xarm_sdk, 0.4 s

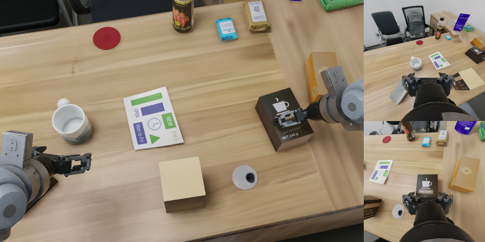R 480 -330 74, 36 20 -91, 18 -97 -15, 102. L 436 240 236, 54 -20 -82, -34 -94 0, 102. Camera 113 49 1013, 40 -8 -91, -20 -98 0
right.set_servo_cartesian([480.0, -330.2, 74.3, -170.8, -22.5, 7.0])
right.set_gripper_position(848)
left.set_servo_cartesian([436.4, 240.3, 236.1, 179.8, -34.9, -20.0])
left.set_gripper_position(848)

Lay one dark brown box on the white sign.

right.set_servo_cartesian([483.4, -320.9, 61.3, -177.9, -22.4, 7.1])
left.set_servo_cartesian([436.3, 240.5, 235.9, 179.8, -34.8, -19.9])
left.set_gripper_position(850)
